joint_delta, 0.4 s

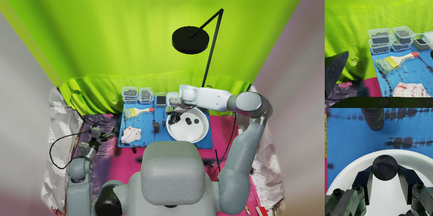R joints 54 67 -109 88 73 -23 -41, 498 -41 104, -1 32 -95, 100 0 -1, 34. L joints 99 -62 -73 -135 -39 34 25, 423 327 248, 93 -26 -26, -27 -96 -1, 101. Camera -104 22 1216, 54 -1 -84, -3 -100 -1

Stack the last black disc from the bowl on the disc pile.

R503542535501539457521493
